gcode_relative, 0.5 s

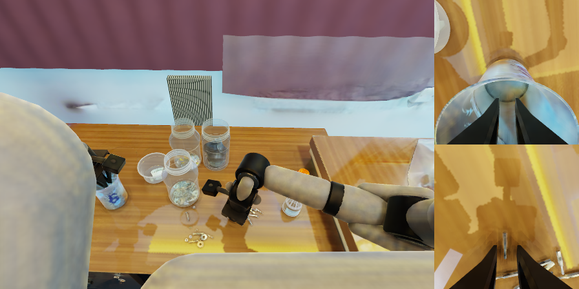R 364 7 13, 5 12 -99, 89 -46 -1, 19. L 429 385 96, -5 -20 -98, -97 23 1, 15. Base. Camera 64 58 628, 70 0 -71, -1 -100 0

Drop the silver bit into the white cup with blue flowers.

T1 G91 G1 X1.0 Y-0.3 Z-0.9 A0.0 B-0.2 C-0.1 S0.0
T2 G91 G1 X0.0 Y0.0 Z0.0 A0.0 B0.0 C0.0 S16.2
